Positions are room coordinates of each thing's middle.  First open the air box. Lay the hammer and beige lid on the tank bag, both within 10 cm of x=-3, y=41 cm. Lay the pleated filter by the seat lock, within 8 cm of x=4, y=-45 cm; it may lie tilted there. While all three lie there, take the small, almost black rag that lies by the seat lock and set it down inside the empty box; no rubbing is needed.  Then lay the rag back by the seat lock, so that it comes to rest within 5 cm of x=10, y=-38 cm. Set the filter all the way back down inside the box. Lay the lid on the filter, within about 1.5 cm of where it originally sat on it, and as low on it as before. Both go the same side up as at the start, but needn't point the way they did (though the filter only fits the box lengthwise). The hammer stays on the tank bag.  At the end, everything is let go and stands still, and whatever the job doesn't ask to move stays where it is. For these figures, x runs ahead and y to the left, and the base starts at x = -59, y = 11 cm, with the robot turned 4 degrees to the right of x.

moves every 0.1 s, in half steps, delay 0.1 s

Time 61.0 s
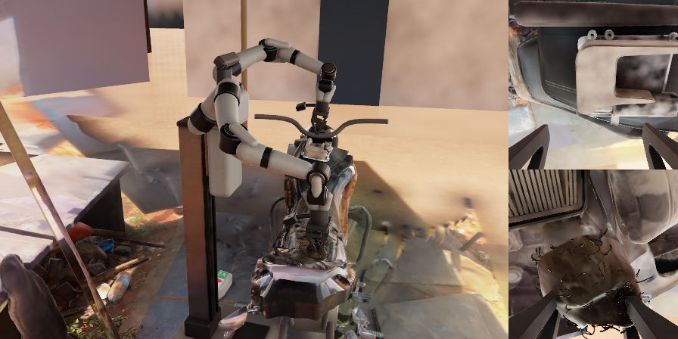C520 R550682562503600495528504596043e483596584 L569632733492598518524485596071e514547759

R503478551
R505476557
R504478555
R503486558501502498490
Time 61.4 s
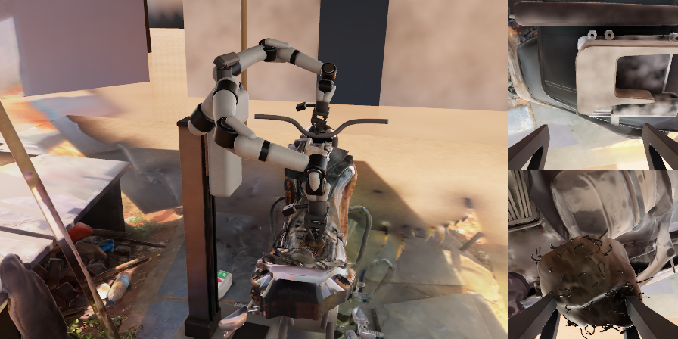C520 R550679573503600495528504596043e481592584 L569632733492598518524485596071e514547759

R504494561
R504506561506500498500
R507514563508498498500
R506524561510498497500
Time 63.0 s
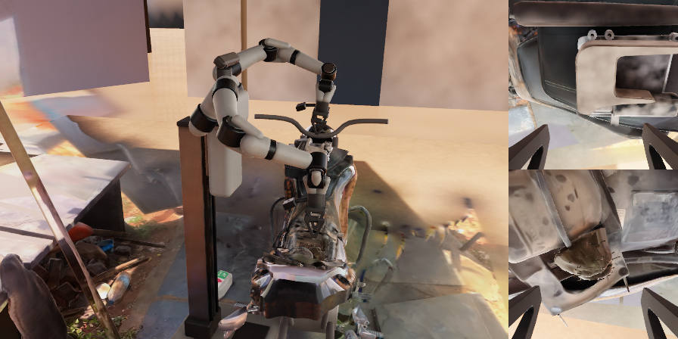C520 R552684591498599485513515598076e485593586 L569632733492598518524485596071e514547759

R508524506474478510500
R508522506476480509500
R507514502483486507500
R504512501487488506500
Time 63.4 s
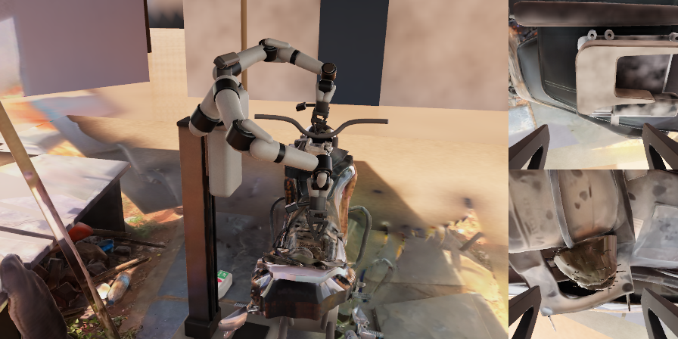C520 R552688593494595471500529596076e491595589 L569632733492598518524485596071e514547759

R505512496485488505500
R504514499485488505500
R505512503489490503500
R504510501487490506500
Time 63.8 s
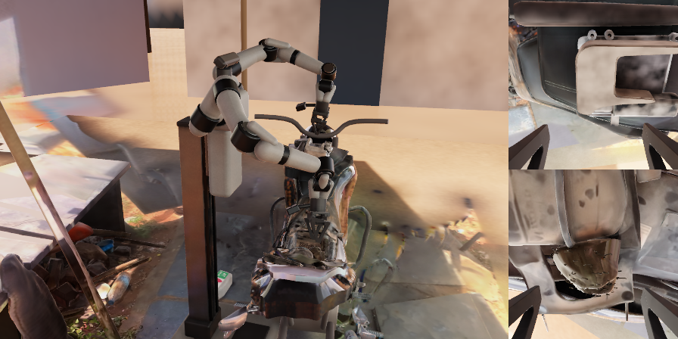C520 R553691593494592461491538592076e495598592 L569632733492598518524485596071e514547759

R502512499485490507500
R502508501490494503500
R504502499
R503500495
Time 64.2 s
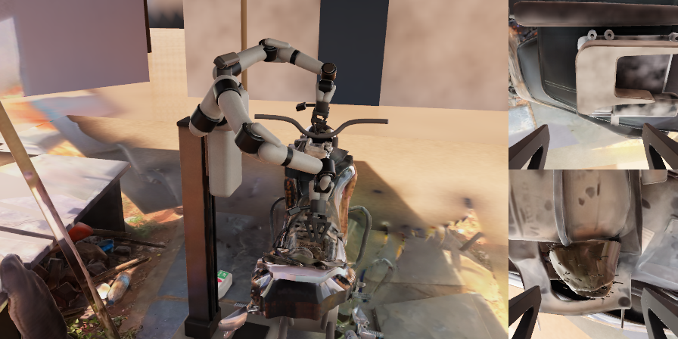C520 R553692594493589456486543589076e497599593 L569632733492598518524485596071e514547759

R502500493
R503500495
R503500495
R503500497
hold
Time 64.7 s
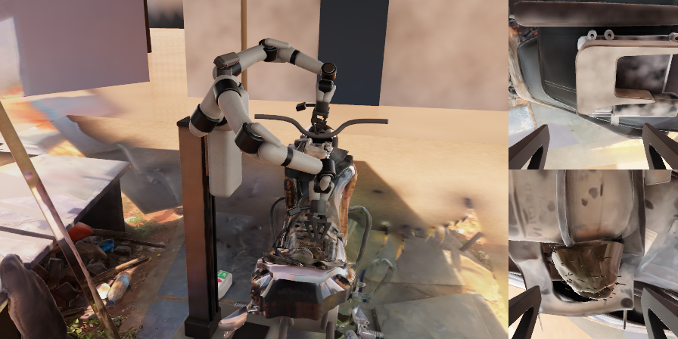C520 R553692593493589455486544589076e497599593 L569632733492598518524485596071e514547759

hold
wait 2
R499506496
R498510494
R496512495
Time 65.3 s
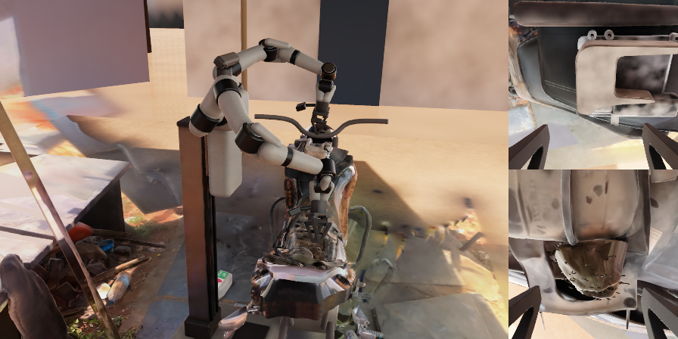C520 R554692591494588453486546588076e497599593 L569632733492598518524485596071e514547759

R496516499
R496516499
R496514499
R496514501
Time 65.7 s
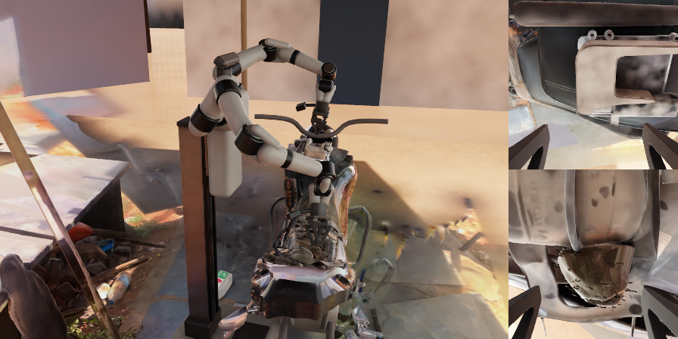C520 R553695590494588453486546588076e497601593 L569632733492598518524485596071e514547759

R498516499
R496516501
R494516502e503500503
R496516499e503498503
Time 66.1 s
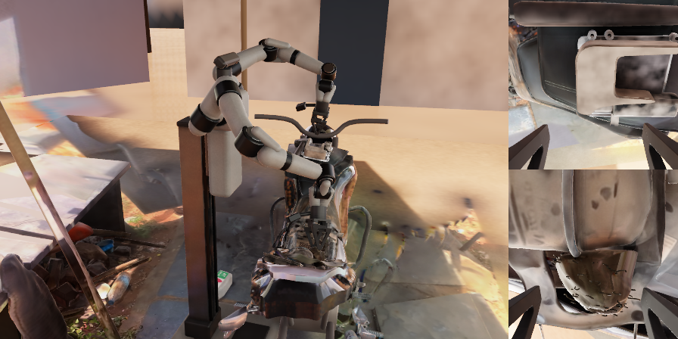C520 R553697589493588454486545588076e497602594 L569632733492598518524485596071e514547759

R497512497
R499510498
R498514501
R498514501
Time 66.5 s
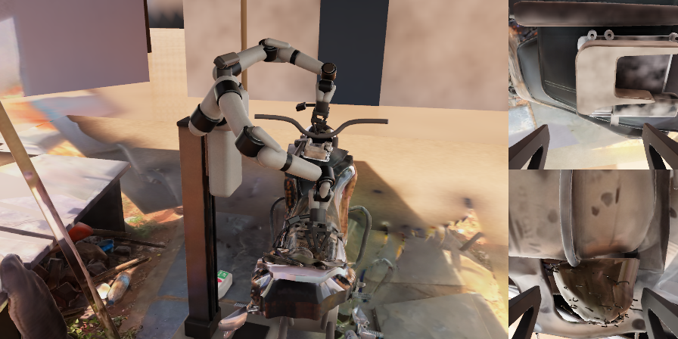C520 R553699587493588453485546588076e497602594 L569632733492598518524485596071e514547759

R496516501
R498516501
R500514500
R498516501
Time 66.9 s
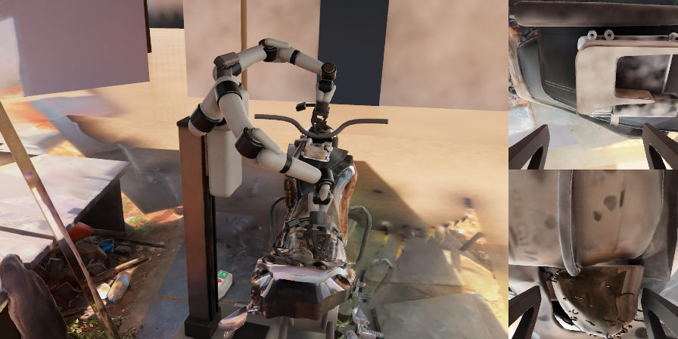C520 R552701586493588453485546588076e497603594 L569632733492598518524485596071e514547759

R498516501
R498516501
R499510502
R500506508
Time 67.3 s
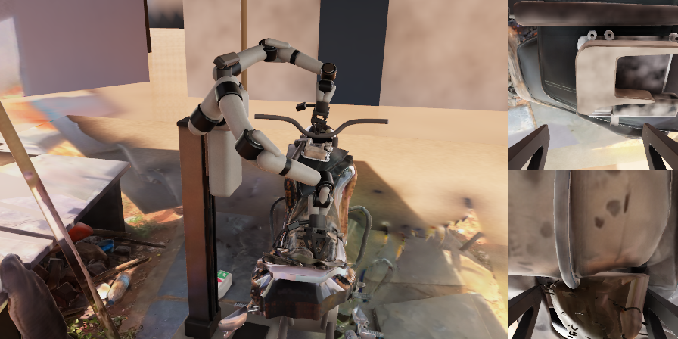C520 R552703585493588453485546588076e497605594 L569632733492598518524485596071e514547759

R500504508
R500504508
R500504506
R500504506
R500502506
R499502504
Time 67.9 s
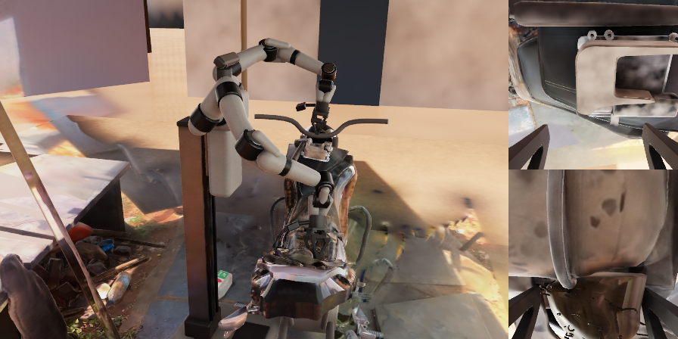C520 R552703585493588454486545588076e497605594 L569632733492598518524485596071e514547759

hold
R500502500502498501460
R500500500502498501460
R501498498498500501466
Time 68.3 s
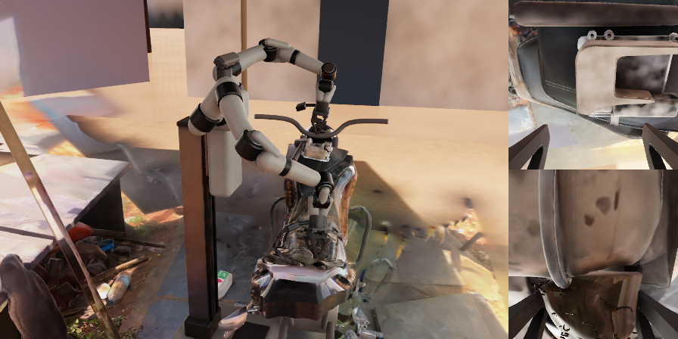C520 R552703586493589455486543589055e497605594 L569632733492598518524485596071e514547759

R499498498498500501480
R499500498500498500480
R498500499500500500480
R500486508
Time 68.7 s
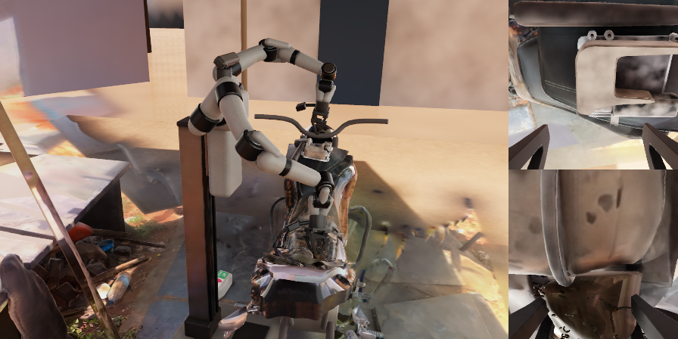C520 R552703586494589455485544589048e498605594 L569632733492598518524485596071e514547759

R505472515
R509454522
R511444524
R509442522
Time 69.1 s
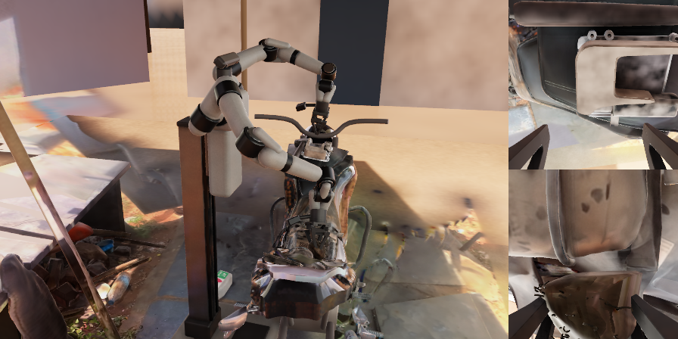C520 R553696591493589455486544589048e498601594 L569632733492598518524485596071e514547759

R506444521
R503466510
R502488499
R496500495
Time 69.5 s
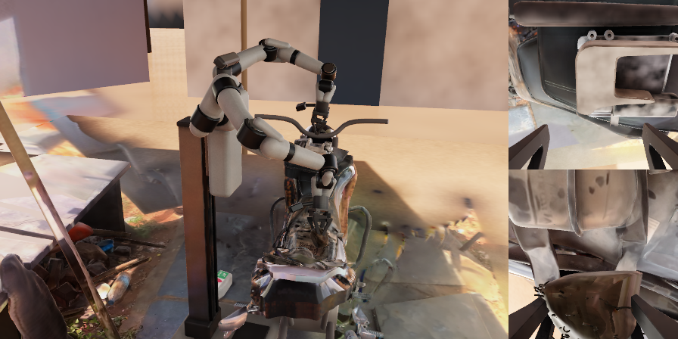C520 R555689593494589455486544589048e499596594 L569632733492598518524485596071e514547759

R493504496
R493504498
R493504498
R498502499
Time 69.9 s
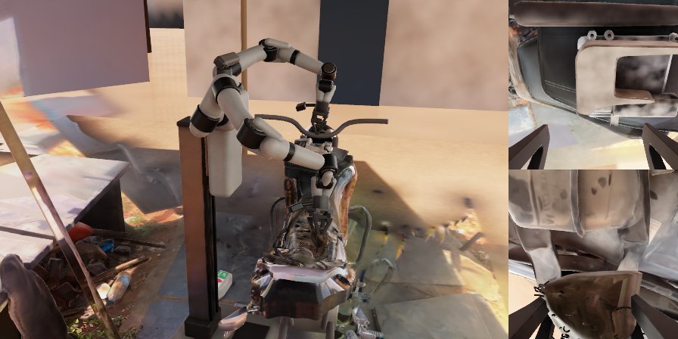C520 R555689593493589455486544589048e498596594 L569632733492598518524485596071e514547759

hold
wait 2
R498502509508502500490
R499506519518506497490
R499508530530512495490
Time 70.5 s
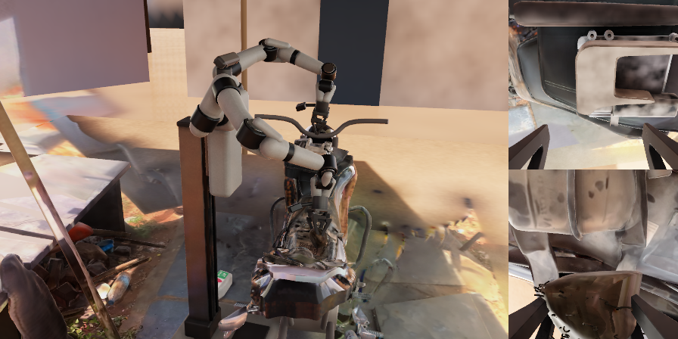C520 R554690595493591460487539591048e497596593 L569632733492598518524485596071e514547759

R502508533536514493490
R502508533538514493490
R499510532536514493490
R500510534536516493490
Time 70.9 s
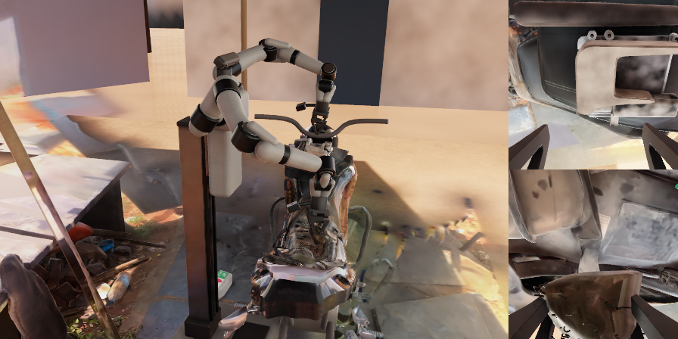C520 R553691602494599485497515599048e493598591 L569632733492598518524485596071e514547759

R502510535536516493490
R502508535536514493490
R502510535535514491490
R503512539535514491490
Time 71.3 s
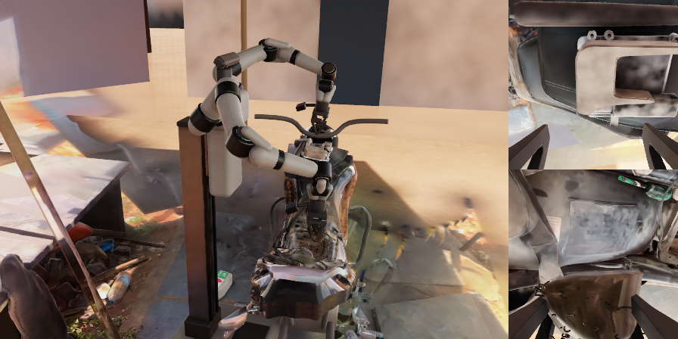C520 R553693610498599510507490599048e489602588 L569632733492598518524485596071e514547759

R503514543536514493490
R503518551536514493490
R505520559536514493490
R504526561528512496490
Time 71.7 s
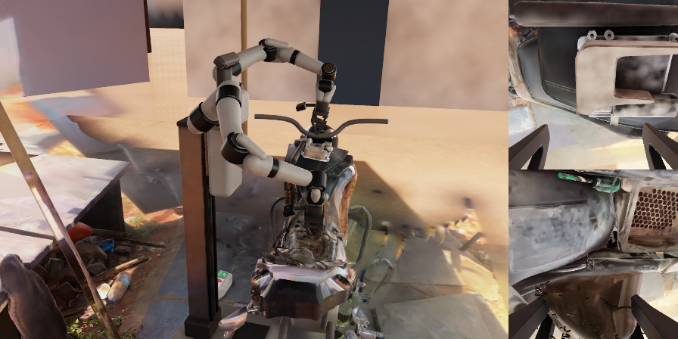C520 R553697620504594534516465593048e486607588 L569632733492598518524485596071e514547759

R507528563522508496490
R511526570513504496490
R513526576507502496490
R511530572
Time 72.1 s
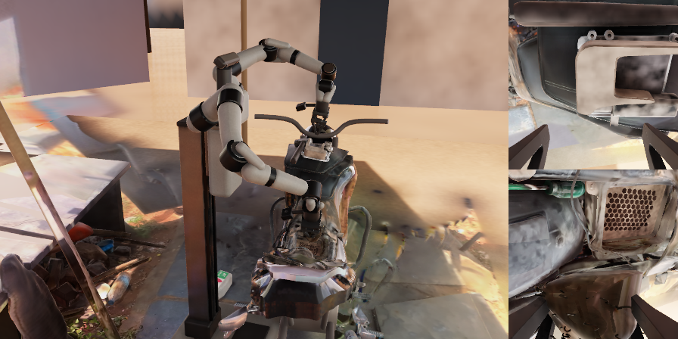C520 R554703631508591541519459589048e486614589 L569632733492598518524485596071e514547759

R509532570
R508536569
R510538566
R510544562
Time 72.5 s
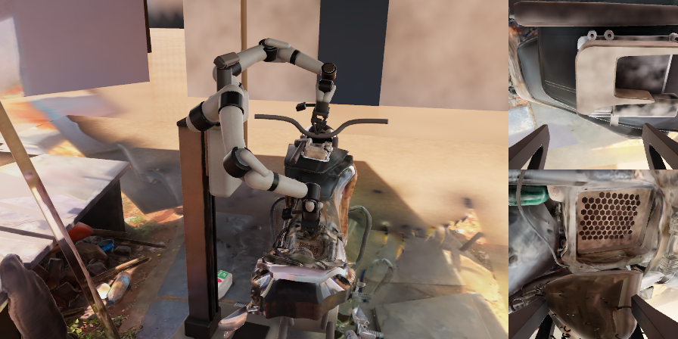C520 R555710645508590543518456588048e489621594 L569632733492598518524485596071e514547759

R508550554
R509556550
R510558545
R511556543
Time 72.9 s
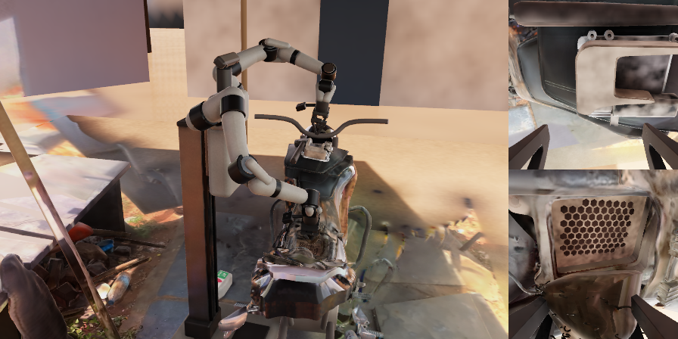C520 R556721654507591541518458589048e492629600 L569632733492598518524485596071e514547759

R514552546
R517542537
R518532530
R515526521
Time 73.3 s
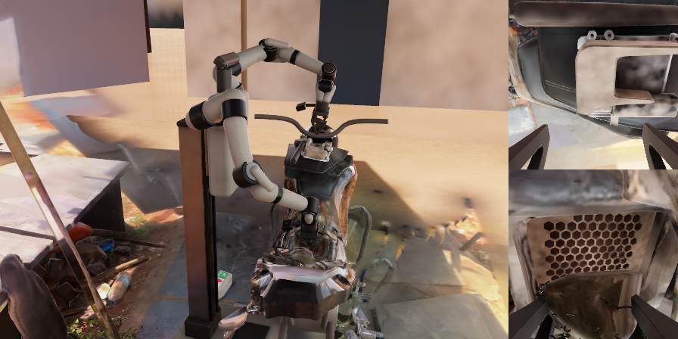C520 R556731661506591542518458589048e495635608 L569632733492598518524485596071e514547759

R514524519
R510512514504500499516
R511500507504502499516
R510488499501502498513
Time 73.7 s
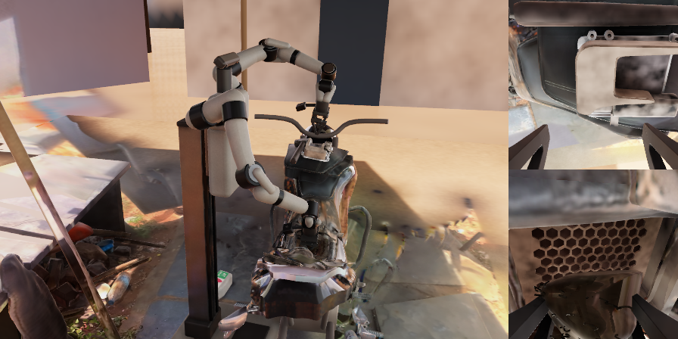C520 R557735662507590542518457589056e496637611 L569632733492598518524485596071e514547759

R507482496
R504470486
R502460479
R503446468
